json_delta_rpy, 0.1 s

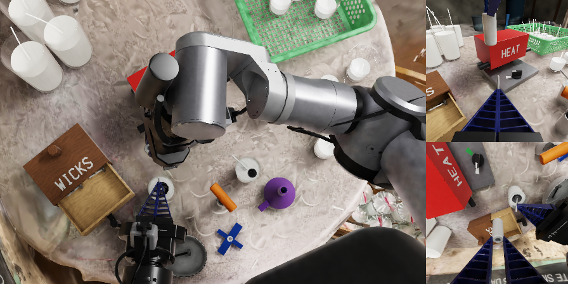R 376 61 197, 5 27 -96, -99 16 -1, 18. L 322 82 92, 86 -47 -19, -47 -88 0, 2. Camera 184 30 1044, 18 -8 -98, -41 -91 0

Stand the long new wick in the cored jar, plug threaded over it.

{"right": {"grip": 0.00}, "left": {"position": {"x": 0.1, "y": 0.0, "z": -2.6}, "grip": 0.00}}
